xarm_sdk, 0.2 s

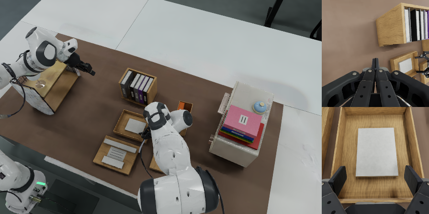R 466 -47 41, -4 67 -74, 100 4 -1, 87. L 591 292 202, 22 -50 -84, -14 -87 48, 1. Camera 5 -341 1189, 46 19 -87, 38 -93 0
right.set_servo_cartesian([466.1, -47.1, 41.5, -179.3, -42.2, 92.1])
right.set_gripper_position(847)
left.set_servo_cartesian([591.2, 291.7, 201.8, 150.4, -15.2, -0.5])
left.set_gripper_position(9)

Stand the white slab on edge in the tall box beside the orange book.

right.set_servo_cartesian([468.3, -44.4, 23.9, -180.1, -41.9, 93.2])
right.set_gripper_position(850)
left.set_servo_cartesian([591.1, 291.8, 201.8, 150.5, -15.2, -0.5])
left.set_gripper_position(12)
